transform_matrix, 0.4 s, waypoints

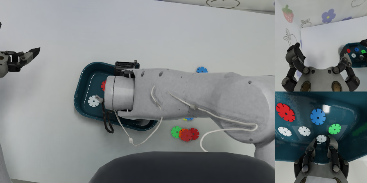R 324 57 22, -1 0 -100, 0 -100 0, 30. L 458 347 219, 79 -21 -57, -27 -96 -2, 121. Camera 187 30 1020, 19 1 -98, 5 -100 0
right matrix: 1.000 -0.002 -0.009 0.324 -0.002 -1.000 0.001 0.057 -0.009 -0.001 -1.000 0.022; gripper: 0.030
left matrix: 0.549 -0.271 0.791 0.458 -0.172 -0.962 -0.210 0.347 0.818 -0.021 -0.575 0.219; gripper: 0.121

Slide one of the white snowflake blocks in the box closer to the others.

right matrix: 1.000 -0.003 -0.004 0.334 -0.003 -1.000 -0.001 0.053 -0.004 0.001 -1.000 0.017; gripper: 0.021
